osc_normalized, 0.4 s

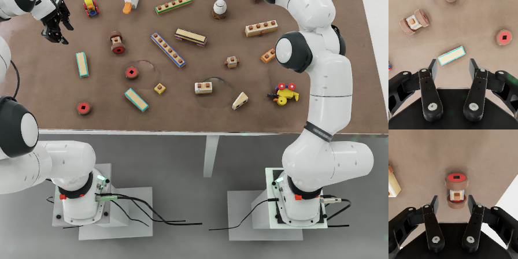R 782 -286 86, 7 -25 -97, 98 21 1, 57. L 430 414 219, -1 -18 -98, -98 18 -2, 55. Camera -275 -21 1153, 36 0 -93, 1 -100 0

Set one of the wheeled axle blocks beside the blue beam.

[0.011, -0.016, -0.037, -0.009, 0.002, 0.009, -0.32, 0.000, 0.000, 0.000, 0.000, 0.000, 0.000, -0.24]
